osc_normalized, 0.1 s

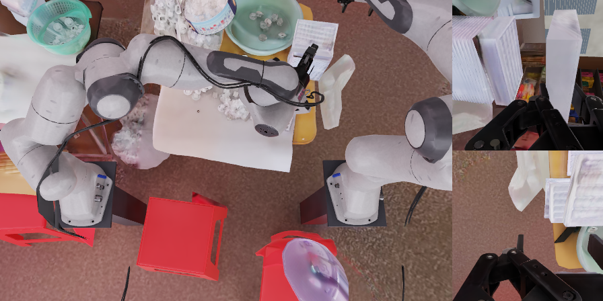R 448 -417 341, -1 0 -100, 17 99 0, 74. L 371 -302 248, 85 -48 -20, 17 -11 98, 31. Camera -246 -28 1251, 28 0 -96, -1 -100 0

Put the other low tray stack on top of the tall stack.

[0.000, 0.000, 0.000, 0.000, 0.000, 0.000, -0.68, 0.011, -0.016, -0.016, 0.000, 0.000, 0.000, 1.00]
